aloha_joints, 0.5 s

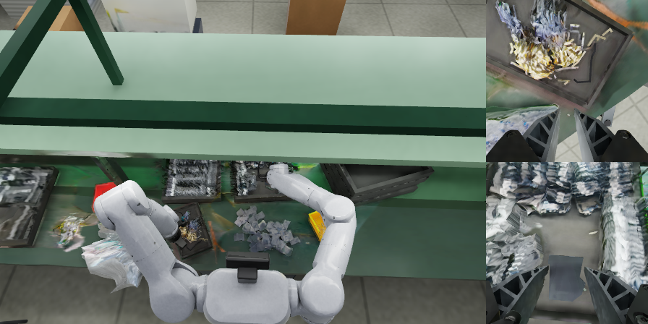R joints -10 -65 -19 -67 130 27 -35, 582 -85 94, 43 11 -90, 12 -99 -6, 38. L joints 136 61 -77 -123 -109 11 -1, 247 317 104, 0 1 -100, -63 -78 0, 15. Camera -103 -2 1382, 52 3 -86, 4 -100 -1
[2.372, 1.057, -1.343, -2.146, -1.910, 0.196, -0.024, 0.19, -0.176, -1.133, -0.336, -1.177, 2.261, 0.471, -0.612, 0.46]

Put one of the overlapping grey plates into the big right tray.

[2.372, 1.057, -1.343, -2.146, -1.910, 0.196, -0.024, 0.20, -0.209, -1.178, -0.341, -1.087, 2.236, 0.478, -0.565, 0.21]
